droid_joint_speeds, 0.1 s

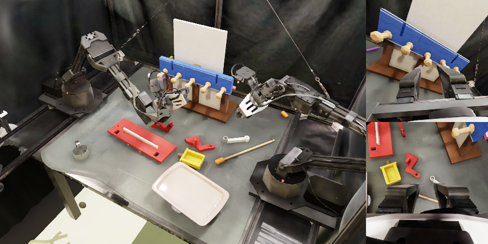R joints -17 -55 52 -1 58 0, 64 -266 214, 18 55 -82, 96 -28 2, 24. L joints -9 39 0 85 97 -161, 148 3 159, 100 0 0, 0 -84 54, 35. Camera -682 -461 855, 64 36 -68, 49 -87 0

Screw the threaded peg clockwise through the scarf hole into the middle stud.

[0.00, 0.00, 0.00, 0.00, 0.00, 0.00, 0.59, 0.03, 0.01, 0.00, 0.02, -0.02, -0.05, 0.34]
